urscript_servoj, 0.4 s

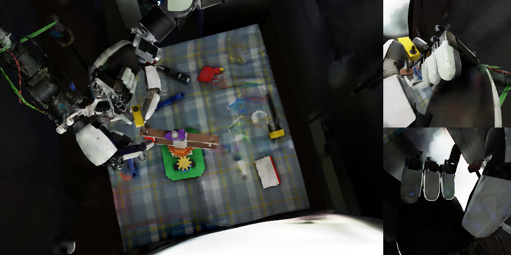R joints -35 -53 61 16 26 -9, 461 -116 149, 0 100 2, -99 0 12, 45, tips 38 110 73, 40 39 80, 22 77 8, 37 76 -6, 51 75 -20. L joints 3 -85 46 74 27 89, 465 -112 308, 86 5 -50, 5 -100 0, 14, tips 45 -88 66, 42 -46 68, 27 -70 9, 41 -69 -5, 55 -66 -17. Camera 666 -52 1104, -19 5 -98, 23 97 0
servoj([-0.6190, -0.9187, 1.0654, 0.2715, 0.4516, -0.1557]) # right
rq_move(133) # right
set_thumb([0.038, 0.110, 0.073]) # right
set_index([0.040, 0.039, 0.080]) # right
set_middle([0.022, 0.077, 0.008]) # right
set_ring([0.037, 0.076, -0.006]) # right
set_little([0.051, 0.075, -0.020]) # right
servoj([0.0516, -1.4886, 0.7997, 1.2919, 0.4750, 1.5498]) # left
rq_move(218) # left
set_thumb([0.045, -0.088, 0.066]) # left
set_index([0.042, -0.046, 0.068]) # left
set_middle([0.027, -0.070, 0.009]) # left
set_ring([0.041, -0.069, -0.005]) # left
set_little([0.055, -0.066, -0.017]) # left

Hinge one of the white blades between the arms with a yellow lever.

rq_move(178) # right
set_thumb([0.038, 0.111, 0.073]) # right
servoj([0.0892, -1.4918, 0.8038, 1.3698, 0.4658, 1.4926]) # left
rq_move(255) # left
set_index([0.042, -0.045, 0.068]) # left
